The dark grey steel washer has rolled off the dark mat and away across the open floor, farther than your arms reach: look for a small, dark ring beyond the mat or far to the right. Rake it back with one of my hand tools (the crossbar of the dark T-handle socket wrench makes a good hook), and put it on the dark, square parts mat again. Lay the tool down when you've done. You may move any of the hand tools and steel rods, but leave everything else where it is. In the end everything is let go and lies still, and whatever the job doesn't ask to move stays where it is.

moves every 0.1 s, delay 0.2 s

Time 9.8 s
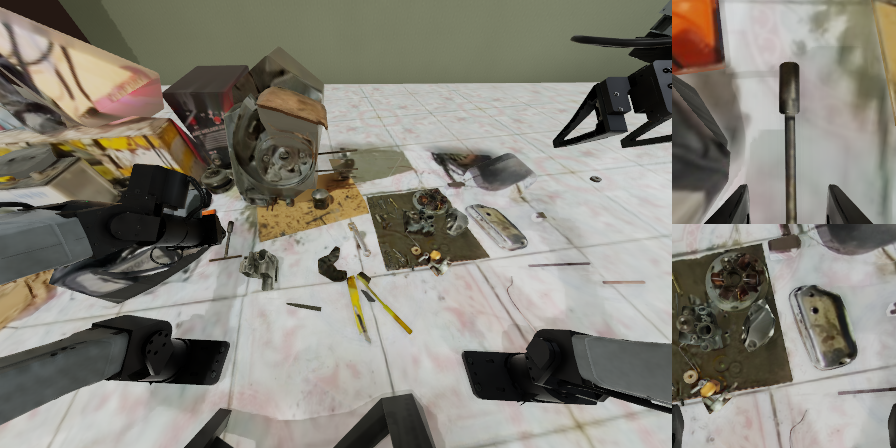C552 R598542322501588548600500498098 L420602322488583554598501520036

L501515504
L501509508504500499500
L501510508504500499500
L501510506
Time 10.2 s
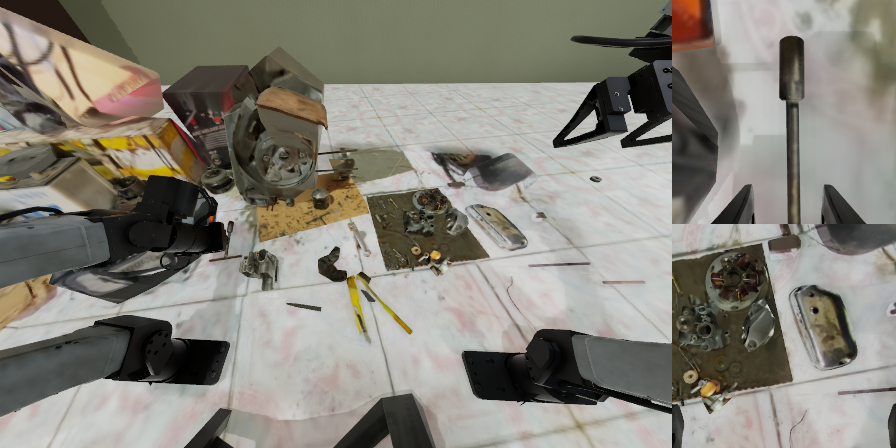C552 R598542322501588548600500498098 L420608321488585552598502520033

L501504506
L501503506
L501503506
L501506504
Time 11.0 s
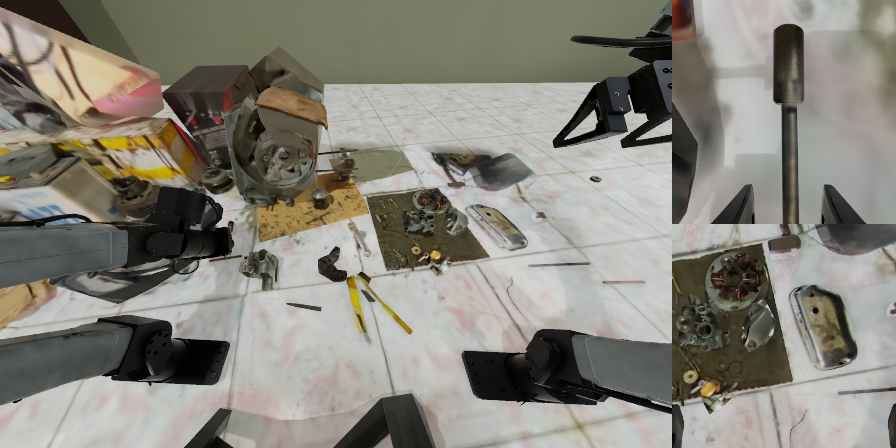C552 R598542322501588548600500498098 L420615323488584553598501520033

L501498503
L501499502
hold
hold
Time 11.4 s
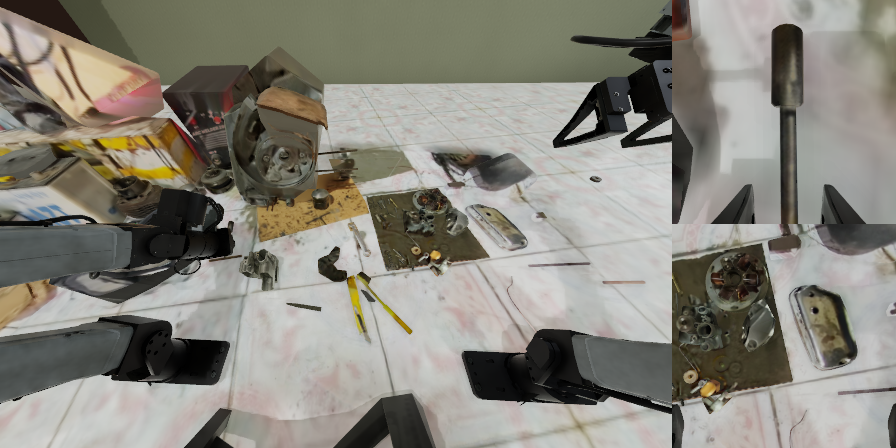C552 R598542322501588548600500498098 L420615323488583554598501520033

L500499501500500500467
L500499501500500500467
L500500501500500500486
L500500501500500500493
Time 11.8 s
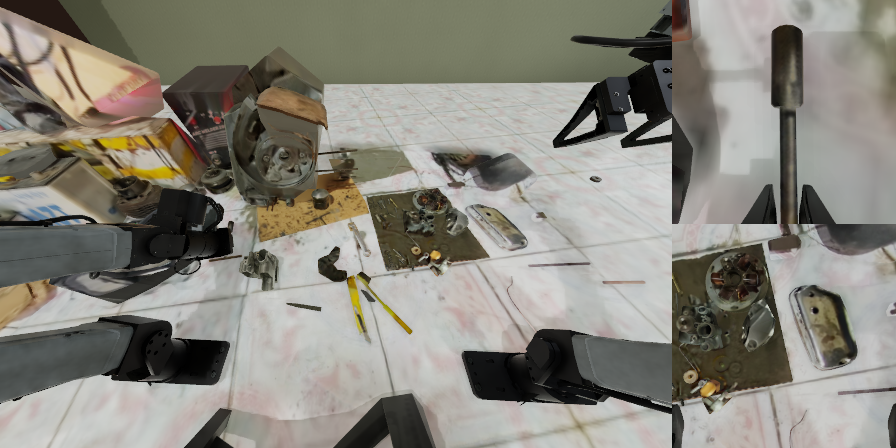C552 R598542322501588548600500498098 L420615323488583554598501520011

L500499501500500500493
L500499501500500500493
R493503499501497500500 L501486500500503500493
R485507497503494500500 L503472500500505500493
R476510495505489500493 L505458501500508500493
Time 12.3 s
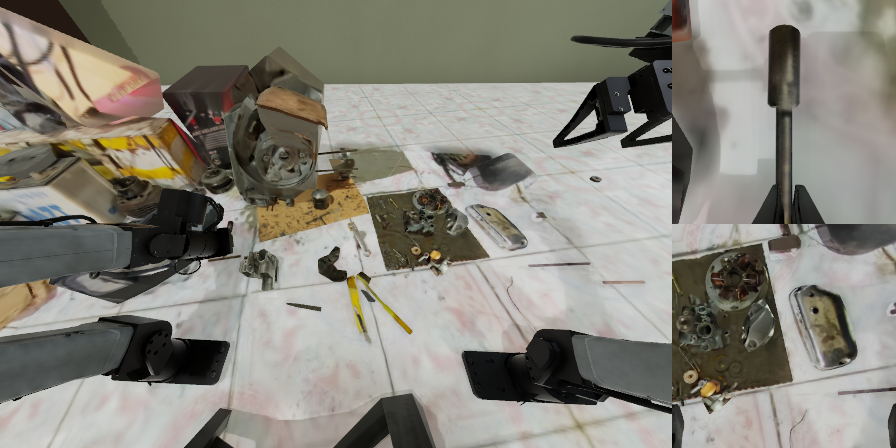C552 R598542322501588548600500498098 L420615323488583554598501520007

R469508495508486500493 L507447505501511499493
R475502499509488500495 L506458503500510500493
R475502501509488501494 L507462497498512500493
R474504502509487501495 L509463493497514500493
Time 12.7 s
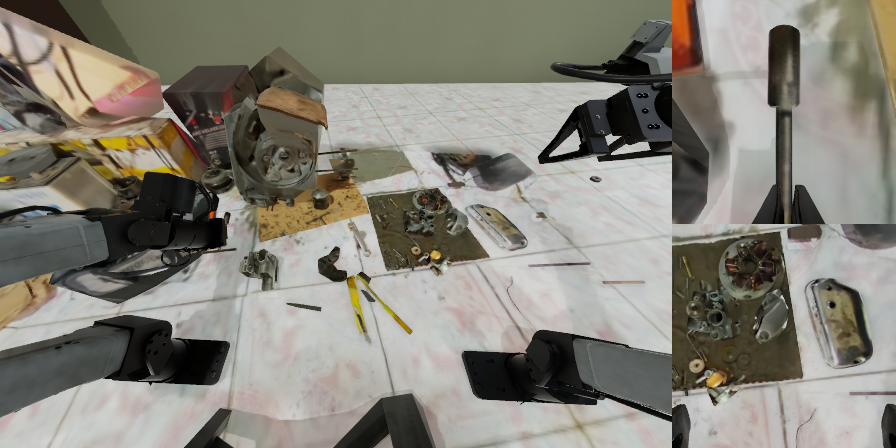C552 R592547319497587549600501506092 L421604324491582556599500515007

R473506501508487501500 L509459495498514500493
R468507499510485502495 L514453498501519499493
R464506500511483502495 L519454496500524500493
R460509498511481503492 L524464494500528500493
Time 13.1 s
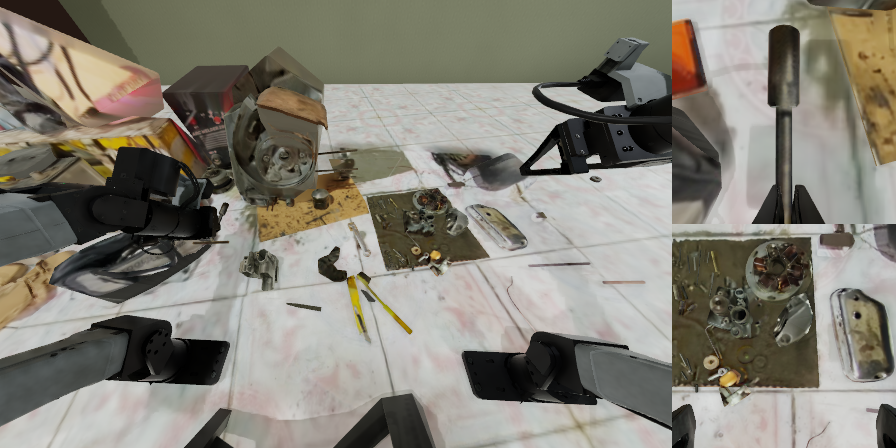C552 R585550317490585553599501517086 L423594324497583555600501505007

R459508499512481503494 L527472493500530499493
R459508499512481504492 L530481492500531499493
R458507500512481505495 L531483492501532499493
R458507500512481505492 L533482495502532498493
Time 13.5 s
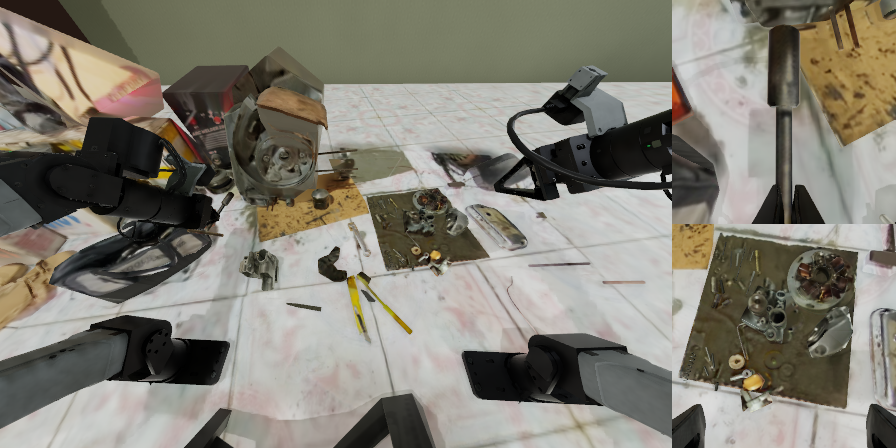C552 R574556314479581555594501534076 L428586323508584553599501483007

R458507500512481506494 L534483496503533498493
R458507499512482506492 L534483497503533497493
R458505499512482507495 L534483496503533497493
R457505499512481508492 L535483495503533497493
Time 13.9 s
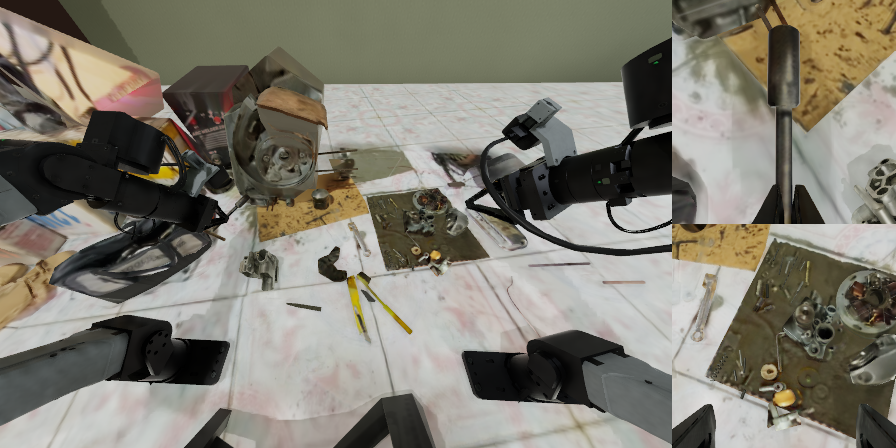C552 R562562312466576556586501551066 L436584321522585547590501457007

R457504499512482508494 L536483494503533496493
R456505498511481509492 L536484492503533496493
R455503497511481509495 L536484492503532496493
R455503497511481510493 L537485490503532496493
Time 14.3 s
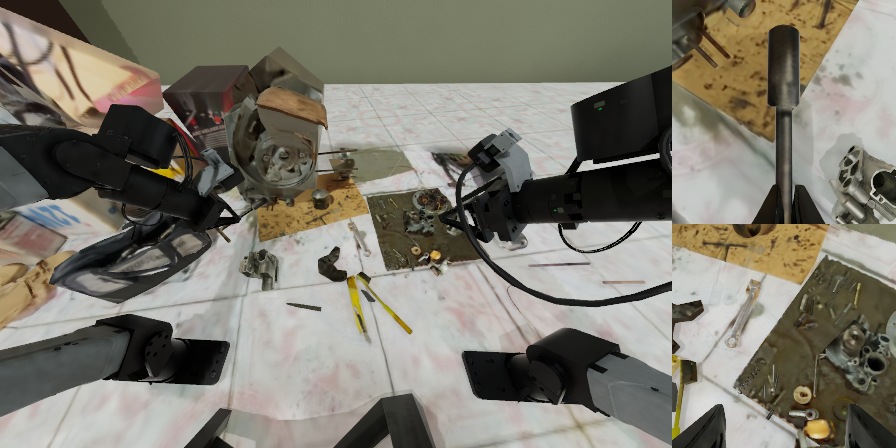C552 R550568310452570553575501566057 L444583320534586539575500434007

R455502497511481510495 L537485490503532495493
R455502497510481510493 L537487488502532495493
R455501498510481510500 L537487487502532495493
R454500498509481511500 L538488486502532494493
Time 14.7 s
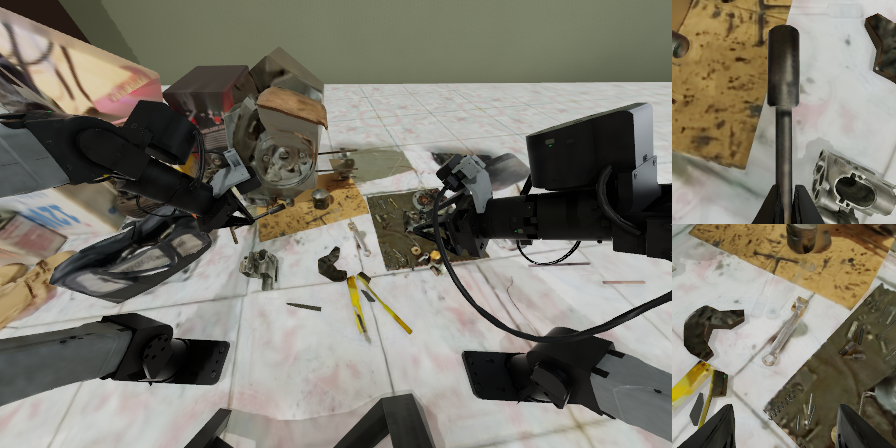C552 R539573307439564547562502578048 L453582318543586527554500416007

R454500498509481511500 L538488485502532494493
R453498498509481511500 L537488485501531494493
R454496497508482511500 L536488485501530494493
R465493498507486509500 L527487488500523494493
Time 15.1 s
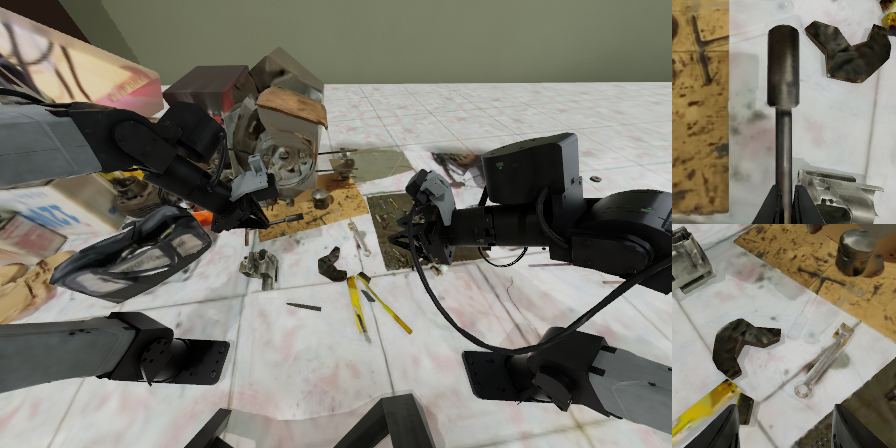C552 R527578306428559537548503588045 L463583316549586514528499404007

R469491498507488509500 L524488488500521494493
R472492498506488508500 L522488488499519494493
R472495497505488507500 L522488488499518494493
R474496496504489506500 L521488488499516494493
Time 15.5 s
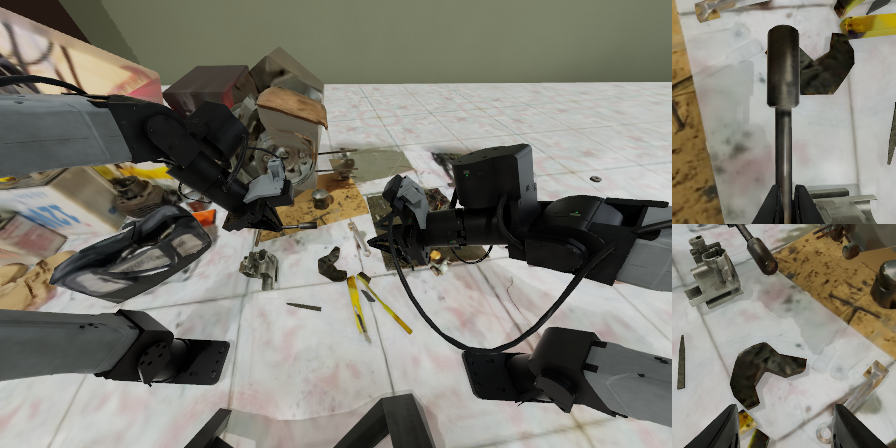C552 R517580306421554530537502593045 L470583314551586503507500400008

R480492497505492506500 L515488490499512494493
R482489497505492506500 L514488491498511494493
R484489498505493506500 L513488492498510494493
R483492498504493505500 L514488491498510494493
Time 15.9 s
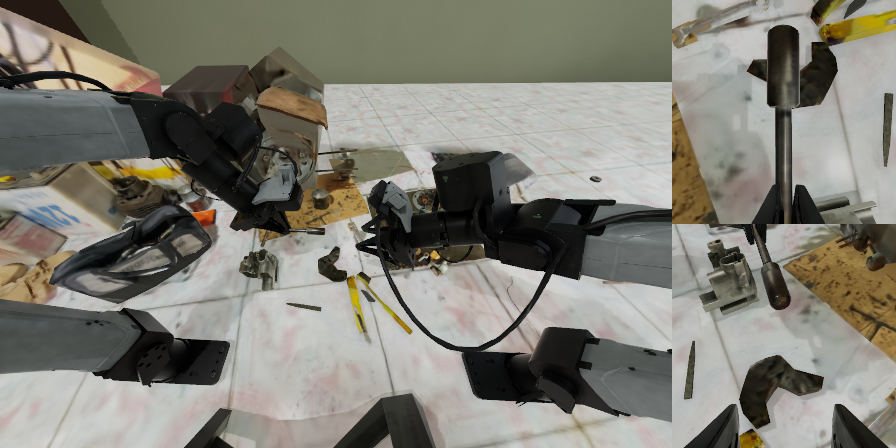C552 R512582305418552524530503595045 L474583312551586497495500400008

R483492497504493505500 L514488490498510494493
R483491497504493505500 L514488490498510494493
R483490498504493505500 L514488491497510494493
R486489499504494505500 L512488492497508494493
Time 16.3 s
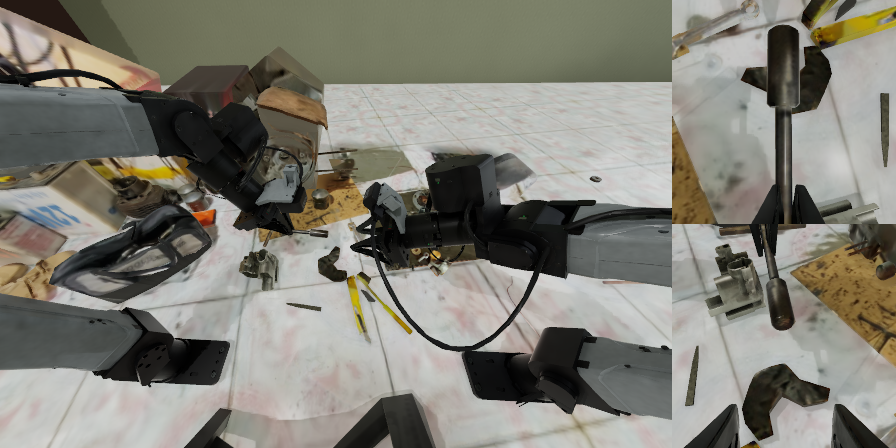C552 R509583305416550521526502596045 L476583312551586494489500401008

R488488499504495505500 L510488492497506494493
R490485500504496505500 L508487492497505494493
R490486500504496504500 L508487492497504494493
R491487499503496504500 L508487493497504494493
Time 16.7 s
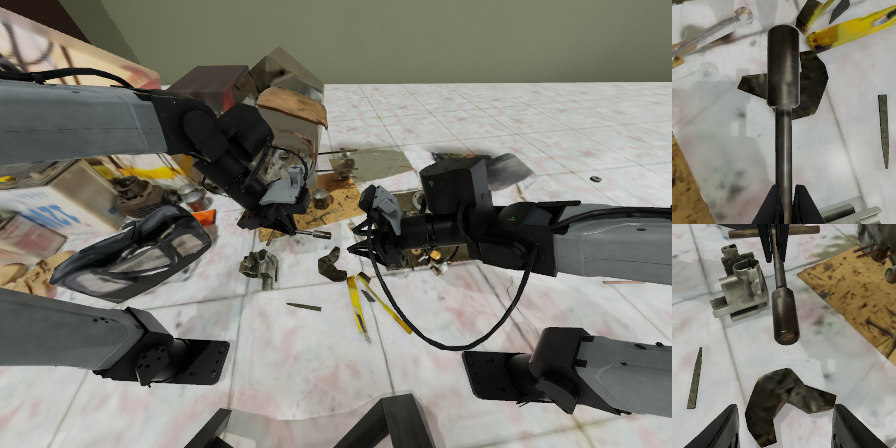C552 R508584305415550519524503597045 L477583312551586493485500401008

R491487499503496504500 L508487493497504494493
R491488499503496504500 L508487493498504494493
R492488499503497503500 L508488493497504494493
R492488500503497503500 L508488493497504494493
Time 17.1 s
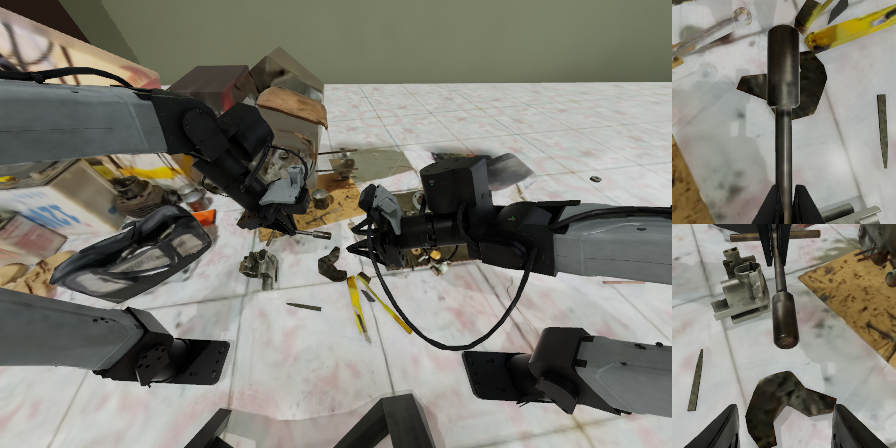C552 R507583305415549519523502597045 L477583311551586492484500401008

R492488500503497503500 L507488493497504494493
R492488500503497503500 L507488493497504494493
R492488500503497503500 L508488493497504494493
R492489499503497503500 L507488493497503494493
R493491499502497503500 L507488493497503494493
R495493499502498502500 L507488493497503494493
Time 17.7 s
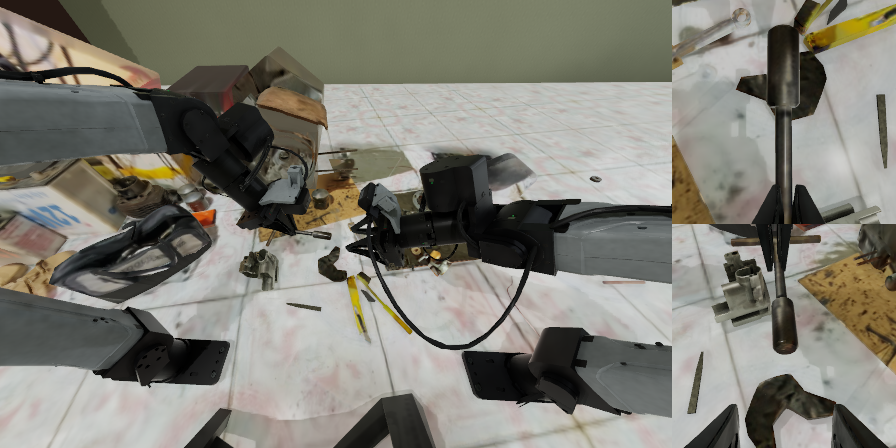C552 R507582305415548519523502597045 L477583311551586492484500401008

R495493499502498502500 L507488493497503494493
R495493499502498502500 L507488493497503494493
R495493499502498502500 L507489494498503494493
R495493499502498502500 L505491496499503496493
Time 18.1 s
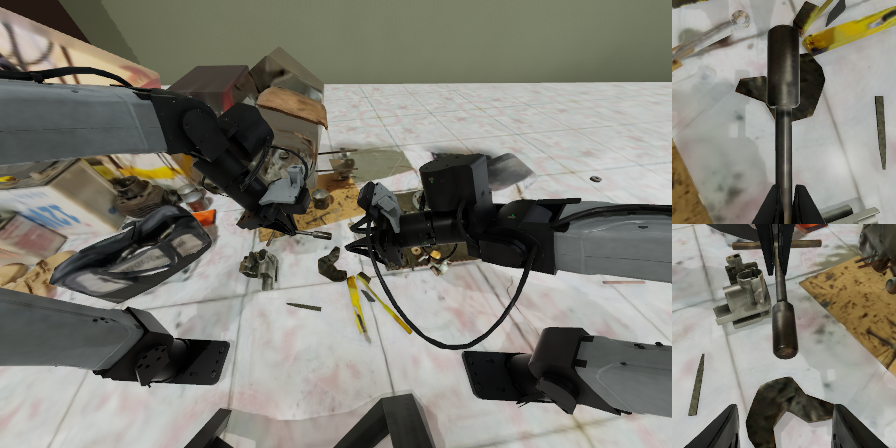C552 R506582305414548519522502597045 L478583311552585491483500401008

R496493500502498502500 L503495497499502497493
R497495500 L502496498
R498497500 L501497498
L501497499
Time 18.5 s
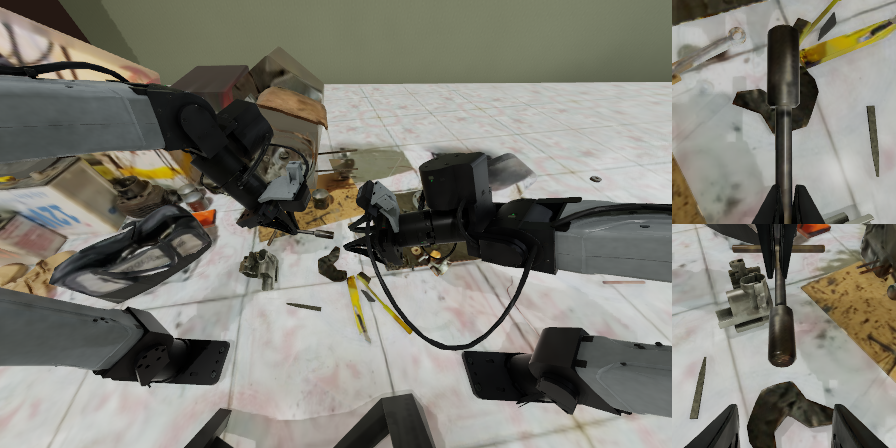C552 R506581304414547518521501598045 L479581310554583489482499402008

L501498499
L501498499
R491499501500499499500 L501498500
R483499503 L501498500
R479500504499500497495 L501498500
R482502506499502496495 L501498499
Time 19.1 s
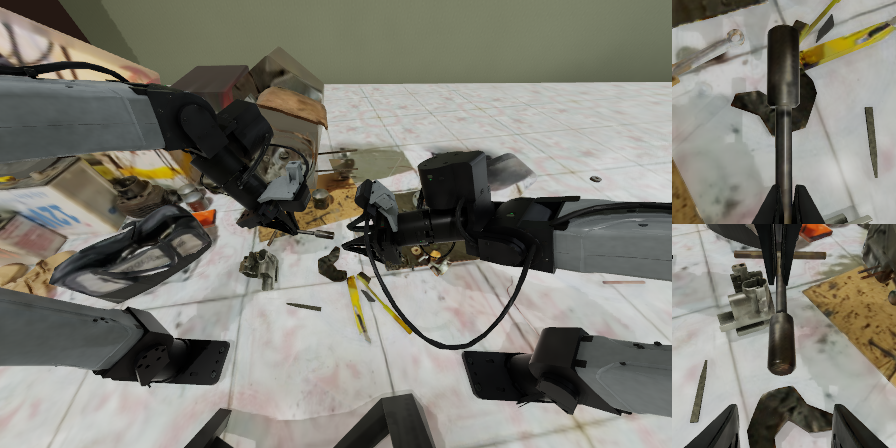C552 R504580304413547517519500598045 L479581310554583489481499402008

R487502507499503496500 L501498499
R494504506498504496500 L501498500
R497507505497504496500 L501498500
R497508504497504496500 L501498500
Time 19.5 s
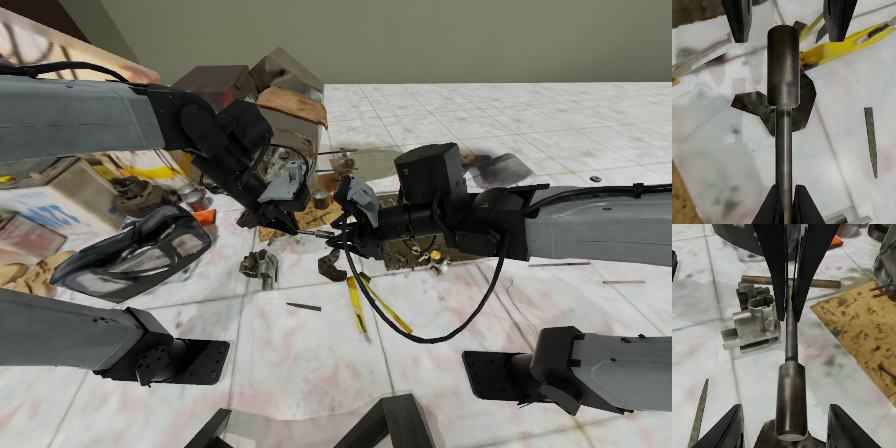C552 R497579305413547515516499599040 L479581310555583489481499402008

R496508504497504495500
R495507504497503495500
R495506504497503496500
R497507503497504496500
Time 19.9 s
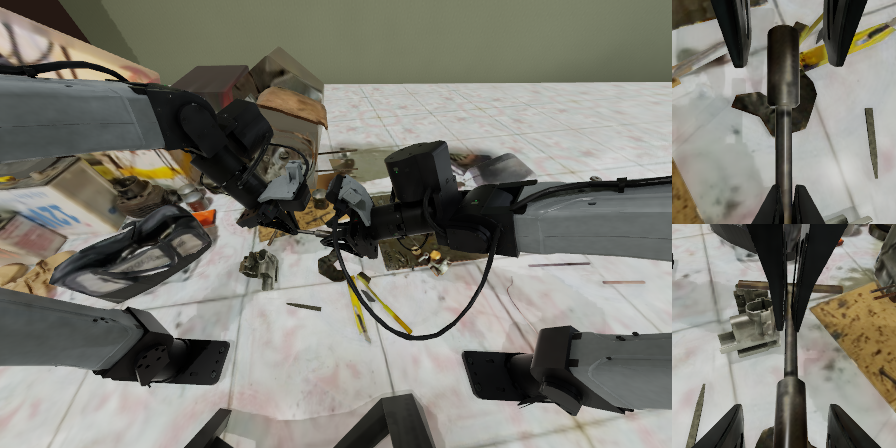C552 R494579305414548515516498599040 L479581310555583489481499402008

R501508502497504496500
R503507502497504496500
R504506503497504497500
R504506503497504497500
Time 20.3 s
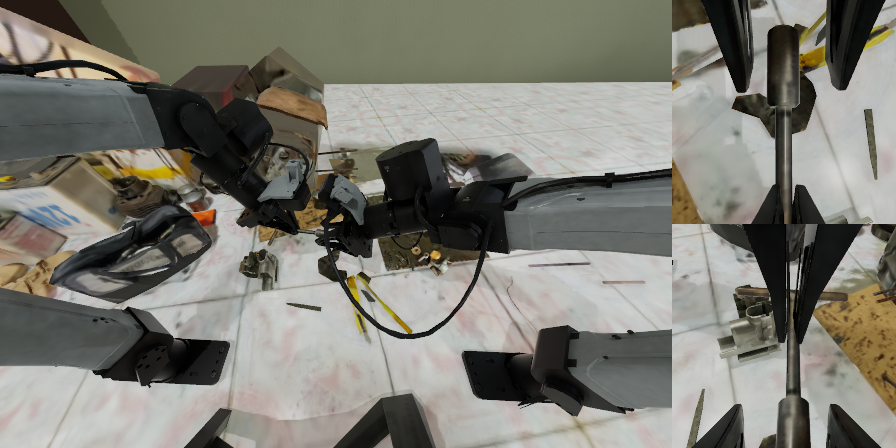C552 R492579306414550515516498599040 L479580310555583488481499402008

R504507503497503497500
R504507503497503497500
R504506503497503497500
R504506503498503498500
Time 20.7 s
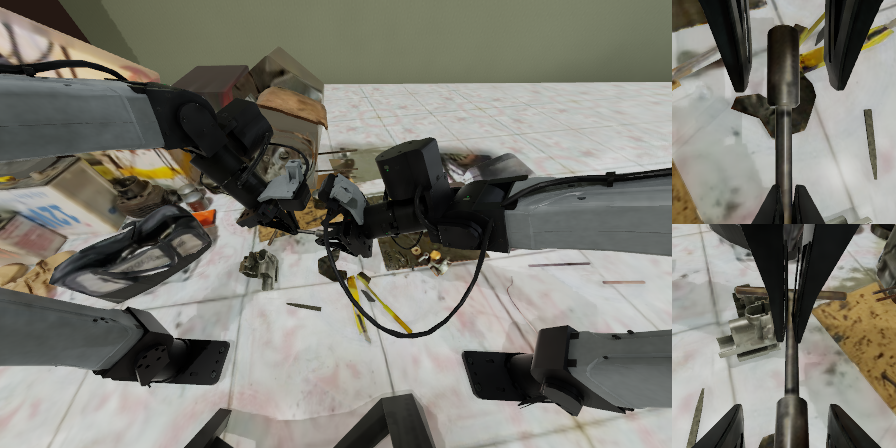C552 R492579306415550515516498599040 L479580310555583488481499402008

R504506503498503498500
R504506503498503498500
R504506503498503498500
R504506503498503498500
R504506503498503498500
R504506502498503498500
R503506502498503498500
R503505501498502498500
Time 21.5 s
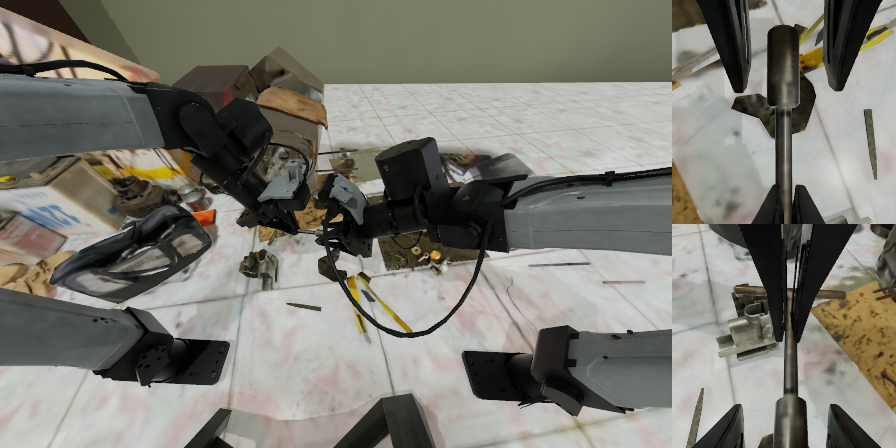C552 R492579306415550515517499599040 L479580310555583488481499402008

R503505501498502498500
R503505500
R502504500
R502504500
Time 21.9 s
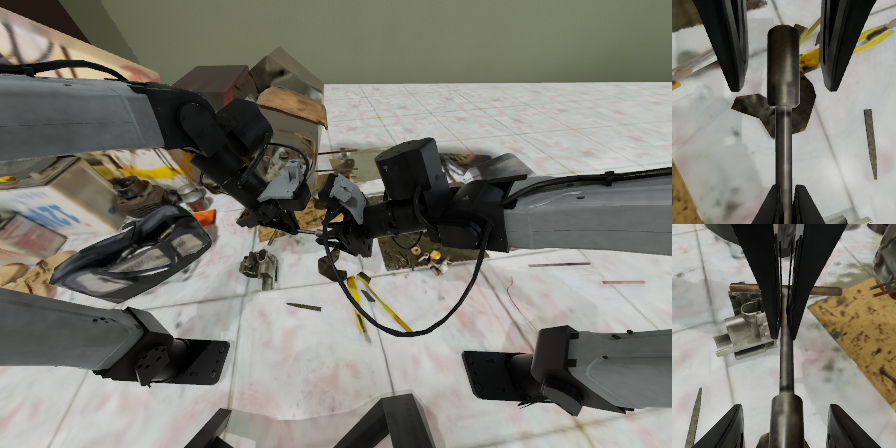C552 R492579306415551516518499598040 L479580310555583488481499402008

R502504500
R502504500
R502504500
R502504500
R502503500
R502503500
R501502500
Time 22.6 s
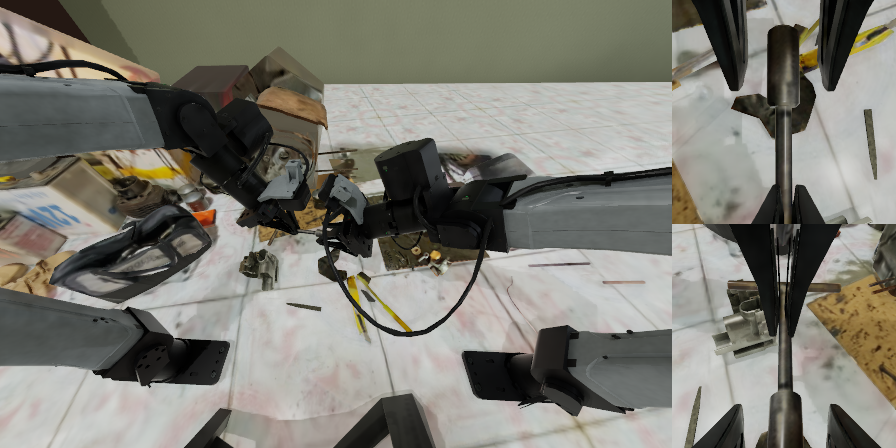C552 R493580306416552516519500598040 L479580310555583488481499402008

hold
hold
R501502500500500500483
R501503500500500500483
R501503500500500500467
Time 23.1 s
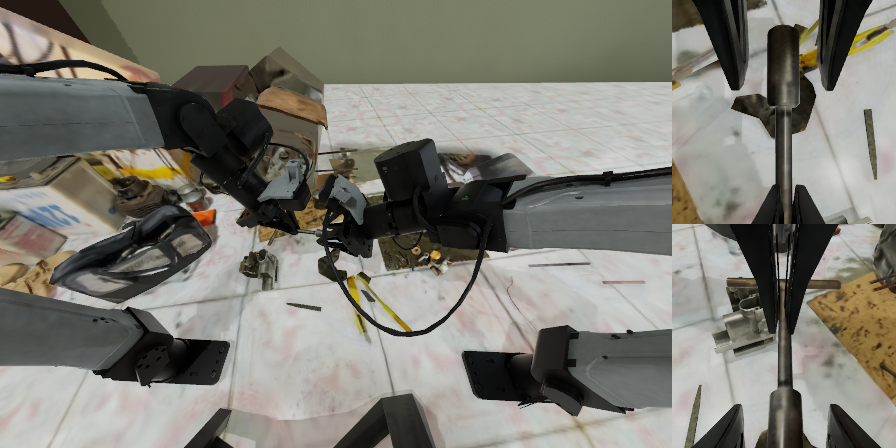C552 R493580306416552516519500598037 L479580310555583488481499402008

R501503499500500500476
R501502500500500500485
R501502500500500500485
R501502500500500500485
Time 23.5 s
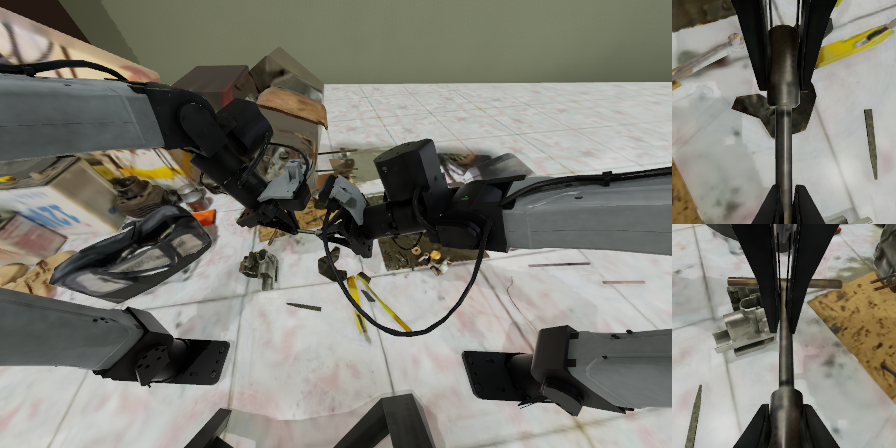C552 R493580306416552516519500598016 L479580310555583488481499402008

R501502500
R501502499
R501502499
R500502499
R501502500
R501502500
R501502500
R500502499
R500502499
R501502500
R501502500
R501502500
R501502499
R501502500
R501502500
R501502500
R500502499
R500502499
R500502499
R501502500
R501502500
R501502500
R501502500
R501502500
R500502499
R500502499 L499500500500500500524
R500502499 L500500500500500500524
L500500500500500500520
R499497501
R499494501 L498502500
R499494501 L498502500
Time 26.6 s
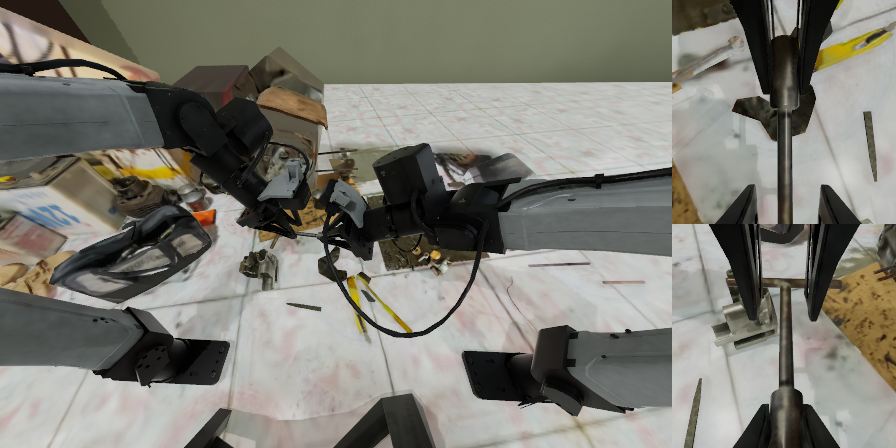C552 R493583306417554516519501598016 L480580310556582488481499402031

R498494501 L498502500
R498494500 L491489501
R498494500 L484477503
R510493506502504502490 L477466504501500501509
R521492511502509502490 L473464502500500502509
R522490512502509502490 L476473496498501503505
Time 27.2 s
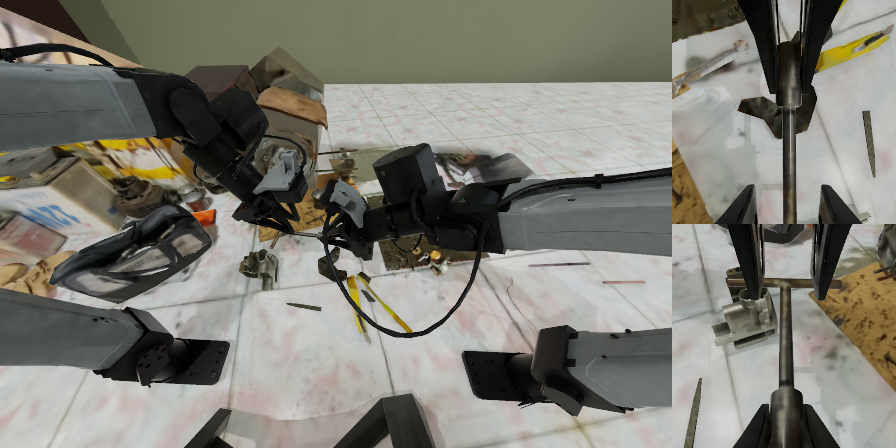C552 R493583306417554516520501598016 L478575311557582489481501402033

R528482518503513504490 L478477492497502503505
R532480520504515504490 L479481491496502503505
R536483520503516504490 L479482493496501503500
R539484521503517503490 L484490494496501503500
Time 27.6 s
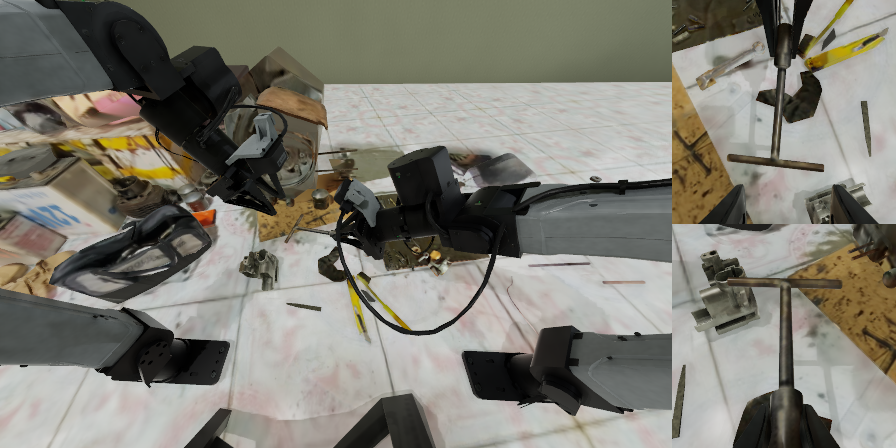C552 R501584309420555524529502596016 L472564314557582492481503402042

R539485521503518503490 L490499494495501503500
R539487520503517502490 L494507493495501503500
R540488520502517502490 L496507496496501503500
R540488521502518502490 L496506498497500502500
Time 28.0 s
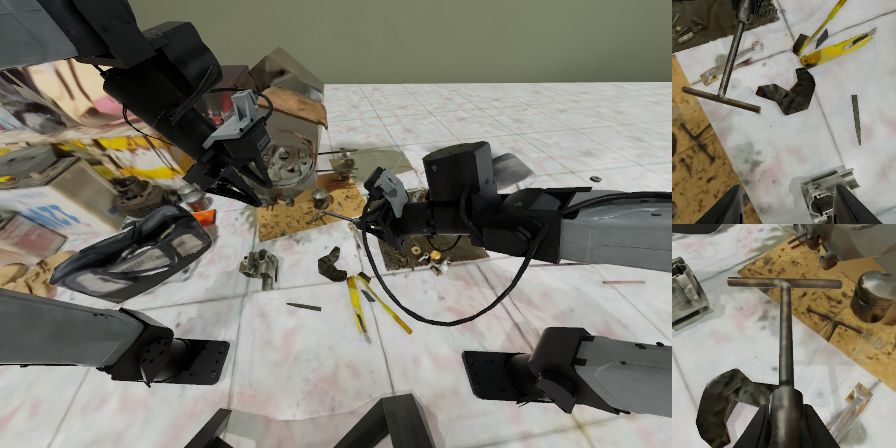C552 R514582315425554538546501589016 L469558313557582491481503402043

R539488520502517502490 L496506498497500502500
R540488519503517502490 L497506499498500502500
R541488519503517502490 L497506499498500502500
R540489518503517502490 L497506499498500502500
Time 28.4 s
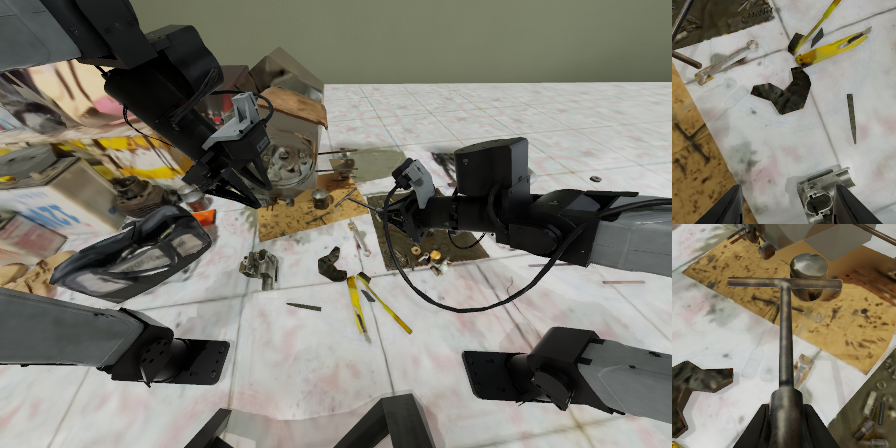C552 R526581322433554552562501579016 L469559312557582490480502402043

R541489518503517502490 L497506499498500502500
R541489518503517501490 L497506499498500502500
R542489518503517501490 L497506499497499502500
R543489517503517501490 L497505499498499502500
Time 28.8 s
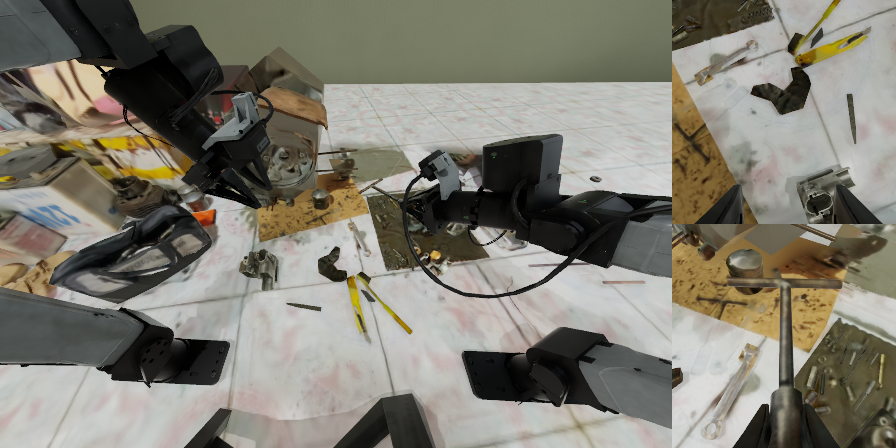C552 R539580328444553563575501566016 L469559312557582490480502402043

R543489516503516501490 L497504499
R544489516503516501490 L497504499
R530490511503511501490 L497504499
R530489510504511501490 L497504499
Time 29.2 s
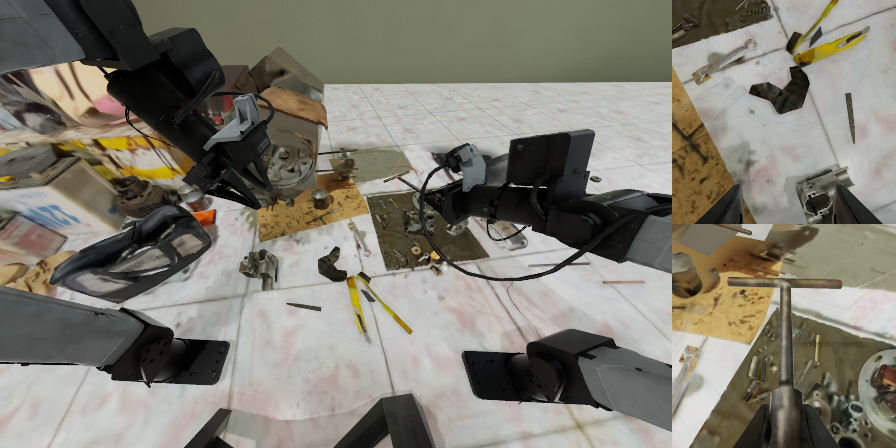C552 R554579333457554573586500551016 L469559312556582489480501402043

R533489511504512501490 L497504499
R541488514504514501490 L497504499
R532488512505511501490 L497504499
R531489512505511500490 L498502499
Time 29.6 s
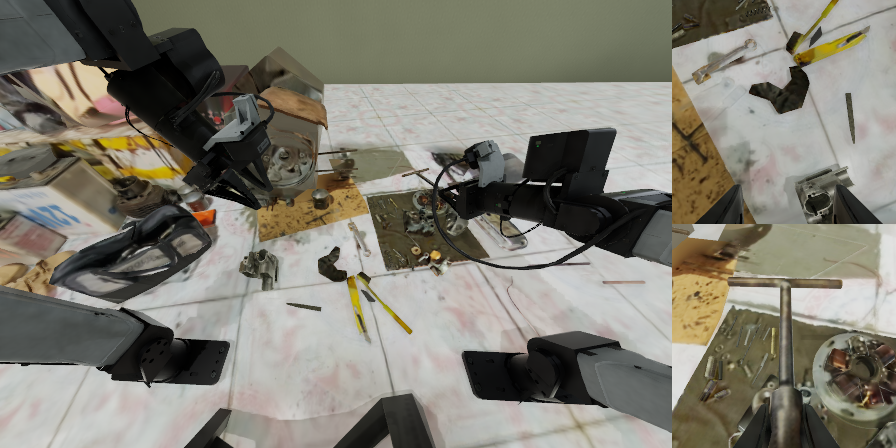C552 R565580337467554578592501538016 L469559312556582489480501402043

R534489514505511500490 L498501500
R541488516505513500490
R534486515506511500490
R531482516508510500490
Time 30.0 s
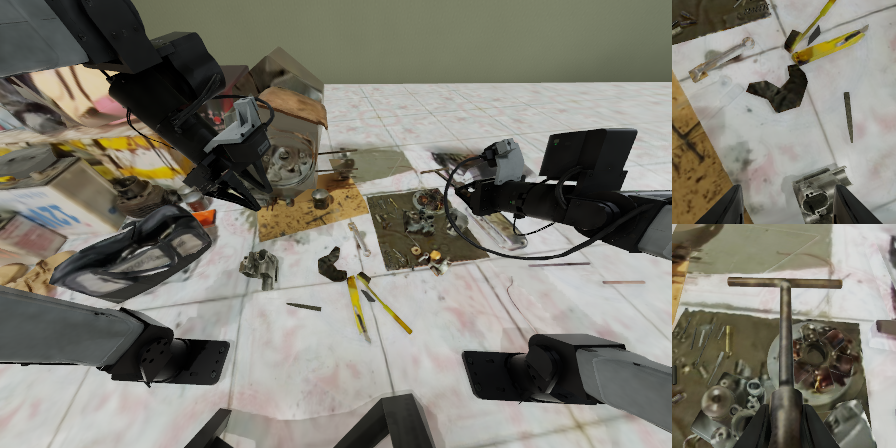C552 R576581339478555580597501526016 L468560312556582488480500402043

R534479518509510499490
R542479520509513499490
R535477518509510499490
R534474519510510499490
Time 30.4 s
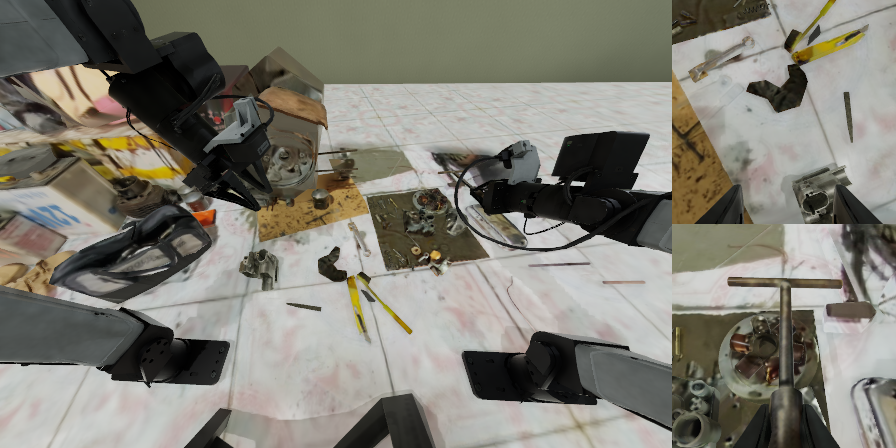C552 R587584341488557581599502513016 L468560312556582488480500402043

R537473520510510498490
R545475521510512498490
R536475518509509498490
R536476517509509497490
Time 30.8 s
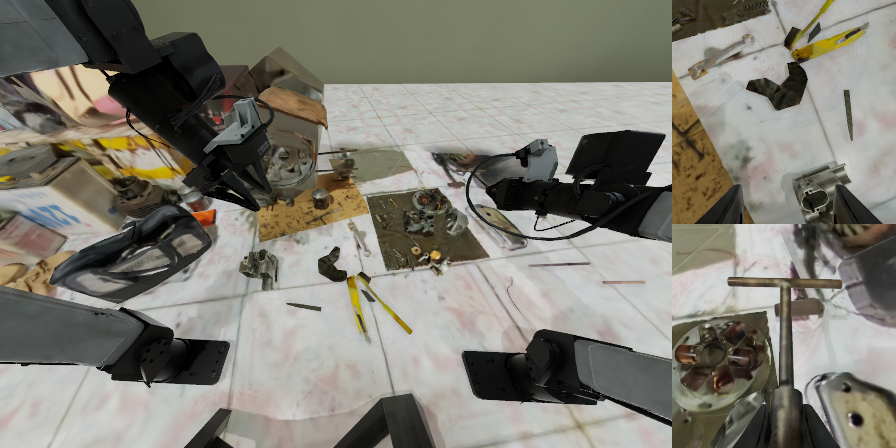C552 R598584344498557582600502501016 L468560312555583489480500402043

R538476518510510497490
R547476519510512497490
R538477517509510496490
R539475517509509496490
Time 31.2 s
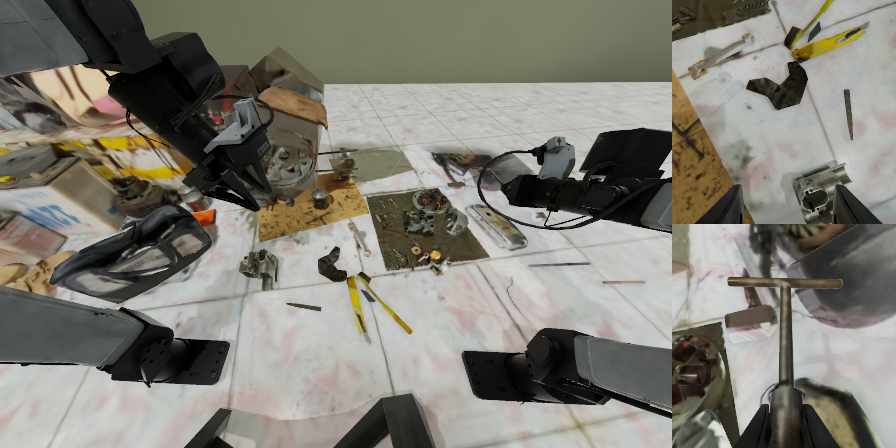C552 R609585346507557582600502490016 L468560312555583489480500402043

R541475517509510496490
R548476518509512496490
R540477515509510496490
R539477515509509495490
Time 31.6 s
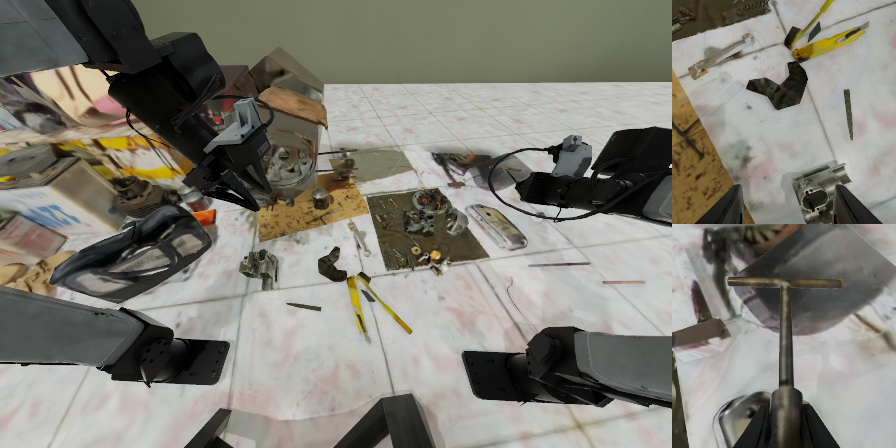C552 R621586348516556581598502479016 L468560312555583489480500402043

R542477515509510495490
R551477517508512495490
R541477515508510495490
R541477514508510495490
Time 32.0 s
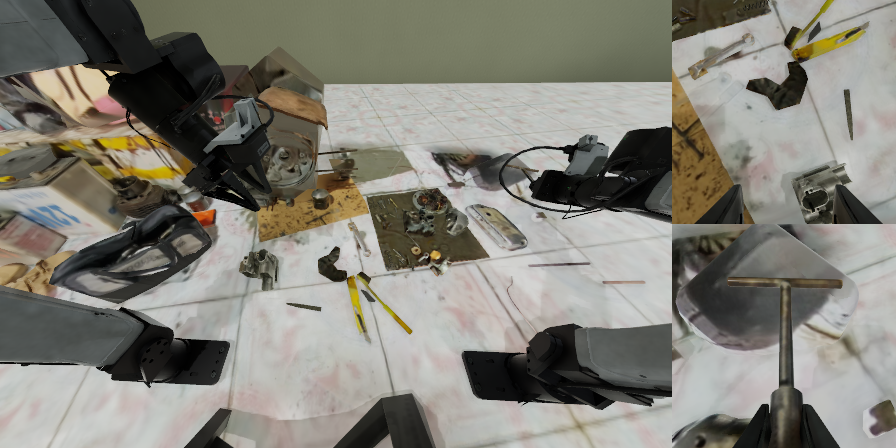C552 R632587350524556579595502470016 L468560312555583489480500402044

R543478514508510495490
R551479515508512495490
R543478513508510495490
R542479513507510494490
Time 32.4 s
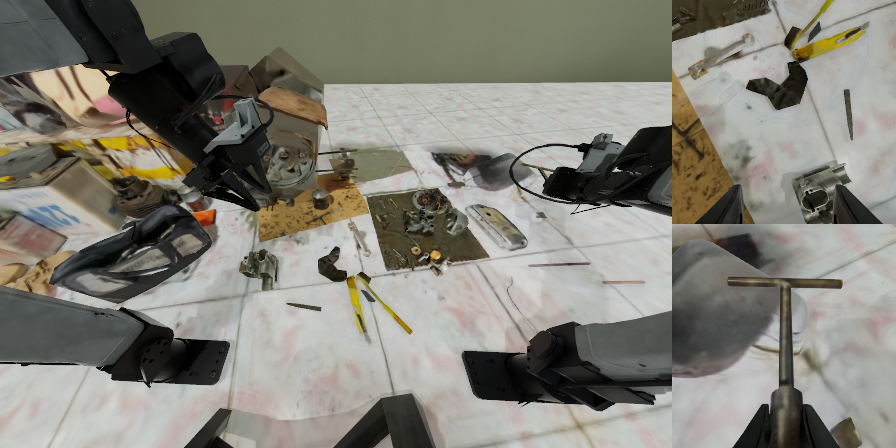C552 R643588353533555577592501460016 L468560312555583489480500402044

R544480514507510494490
R552481516507511494490
R543481512507510495490
R543482511507510495490
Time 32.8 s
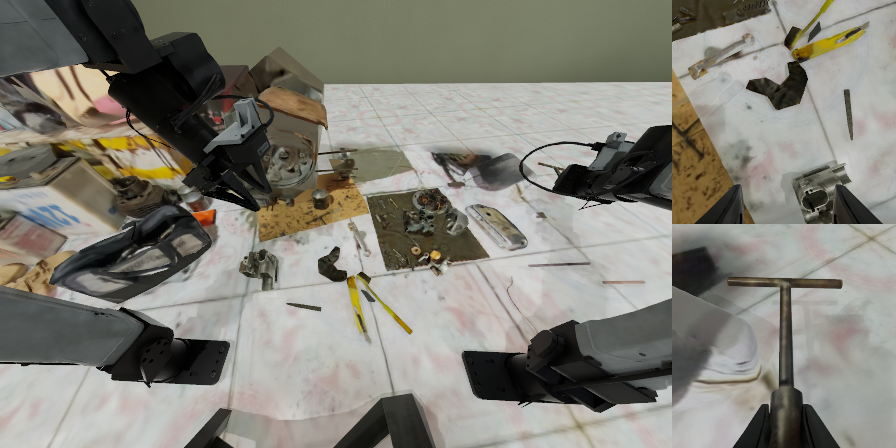C552 R655589355540555573587501451016 L468560312555583489480500402044

R543482513507509495490
R551484516507510494490
R543484512506508494490
R543486511506508494490
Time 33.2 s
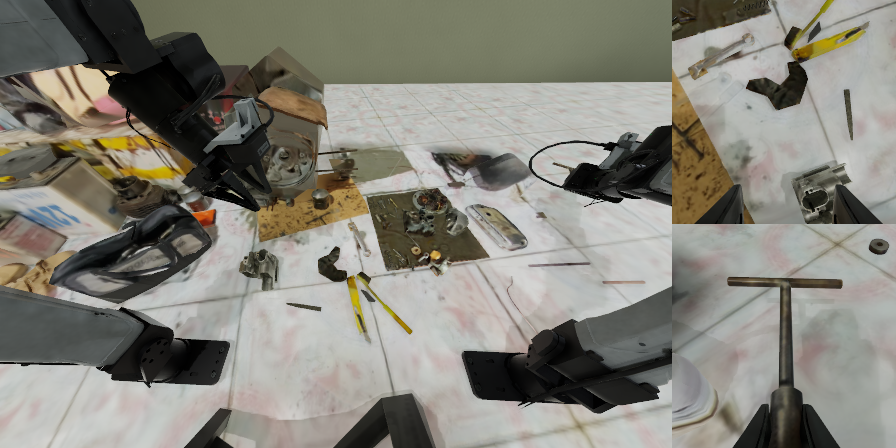C552 R666590358547554570583501444016 L468560312555583489480500402044

R543486512506508494490
R550487515506509494490
R541486511506507495490
R541489510505507495490
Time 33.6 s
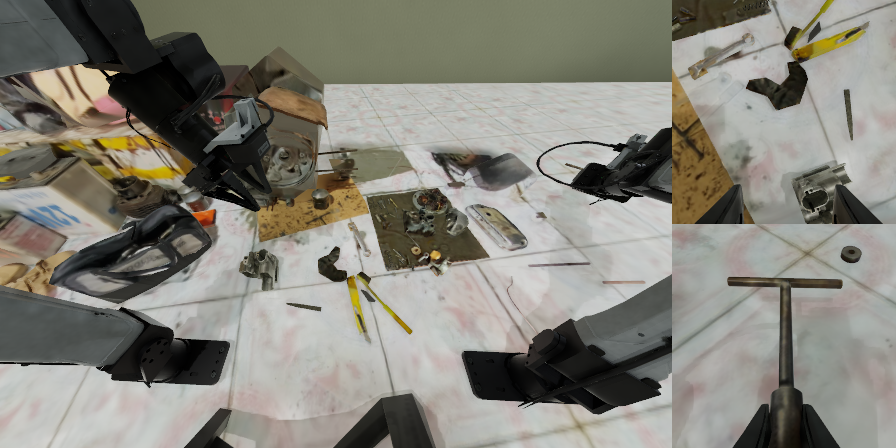C552 R678593361552553566578500438016 L468560312555583489480500402044

R542491511505506495490
R548494515505507495490
R539494510504506496490
R538497508503505497490
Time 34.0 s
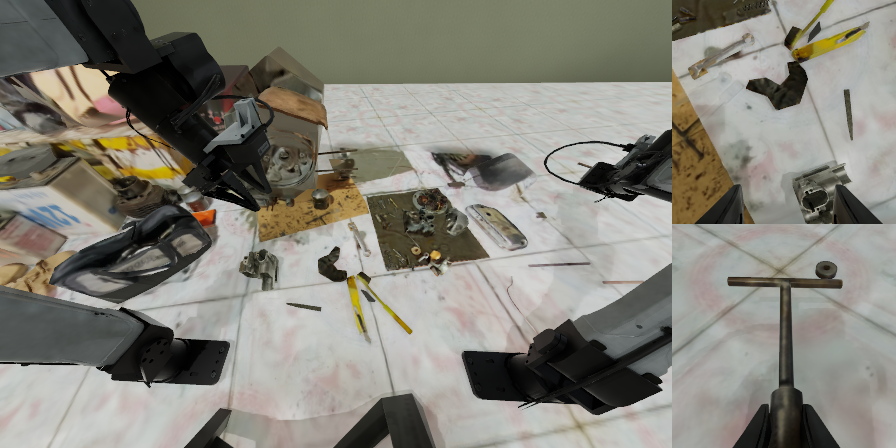C552 R689595364557551564575500433016 L468560312555583489480500402044

R539499509502505497490
R545500514503504496490
R535499509503504497490
R532502507502503497490
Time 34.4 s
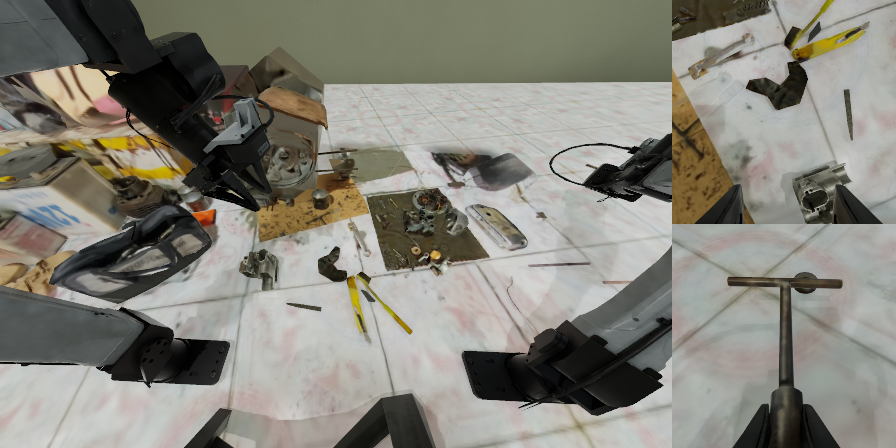C552 R700599367560550562572500430016 L468560312555583489480500402044

R530500507502503498490
R533497511503503496490
R530496508502502497490
R525496505502502497490
